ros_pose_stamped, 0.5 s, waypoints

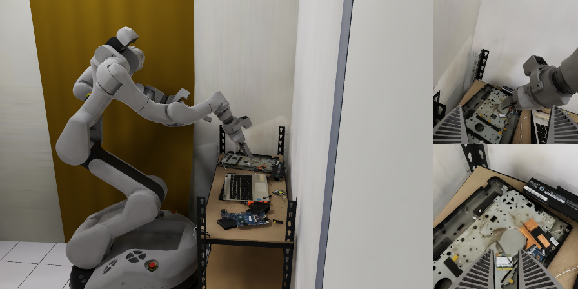R 559 224 60, 44 25 -86, 45 -89 -2, 33. L 348 263 236, 93 -1 -38, 12 -94 32, 118. Camera 603 -1764 845, -10 93 -34, 99 11 0
right_pose: {position: {x: 0.5587, y: 0.2241, z: 0.0596}, orientation: {x: -0.940, y: -0.220, z: -0.251, w: 0.072}}
right_gripper: {position: 0.0328}
left_pose: {position: {x: 0.3476, y: 0.2633, z: 0.2361}, orientation: {x: 0.818, y: 0.139, z: 0.549, w: 0.101}}
left_gripper: {position: 0.1184}

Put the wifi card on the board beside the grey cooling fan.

right_pose: {position: {x: 0.5557, y: 0.2260, z: 0.0249}, orientation: {x: -0.941, y: -0.216, z: -0.251, w: 0.071}}
right_gripper: {position: 0.0338}
